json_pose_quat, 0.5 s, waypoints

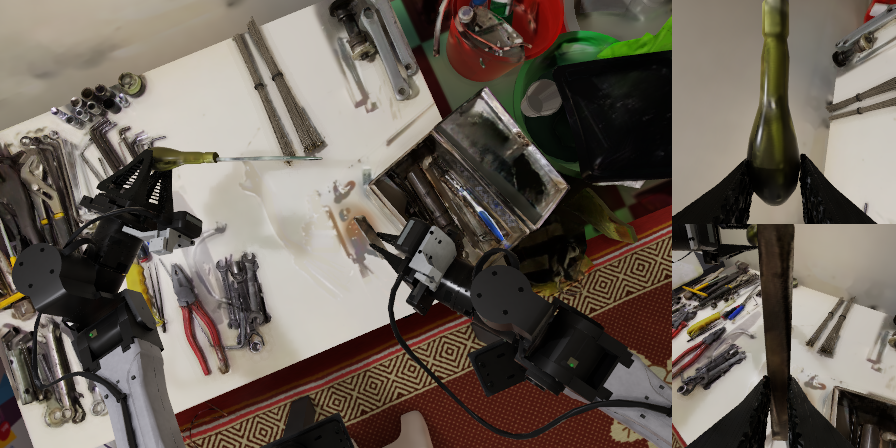R 287 -40 247, 73 53 -44, 56 -82 -6, 14. L 501 188 246, 70 -70 -15, -40 -20 -89, 32. Camera 295 22 874, 6 -3 -100, -40 -92 0
{"right": {"position": [0.287, -0.040, 0.247], "rotation": [0.182, -0.815, -0.234, -0.498], "gripper": 0.014}, "left": {"position": [0.501, 0.188, 0.246], "rotation": [0.110, -0.436, 0.622, -0.641], "gripper": 0.032}}

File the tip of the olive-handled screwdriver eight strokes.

{"right": {"position": [0.275, -0.067, 0.225], "rotation": [0.189, -0.883, -0.216, -0.371], "gripper": 0.000}, "left": {"position": [0.487, 0.191, 0.208], "rotation": [0.089, -0.638, 0.537, -0.545], "gripper": 0.000}}
